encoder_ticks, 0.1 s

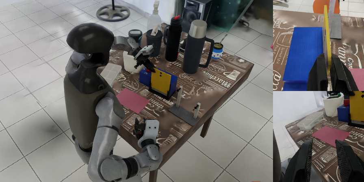R joints 52 -51 -18 -27 60 -14 70, 108 -148 149, 44 90 -5, 86 -43 -27, 27. L joints -74 62 -62 13 -61 18 -47, 350 49 145, 24 -83 -51, -96 -29 0, 4. Camera -240 -574 864, 43 56 -71, 79 -61 0
2634,1473,1841,1740,2732,1894,2839,27,1211,2751,1343,2191,1359,2257,1509,4

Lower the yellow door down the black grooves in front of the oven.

2634,1473,1841,1740,2732,1894,2839,28,1223,2743,1339,2201,1364,2244,1510,0
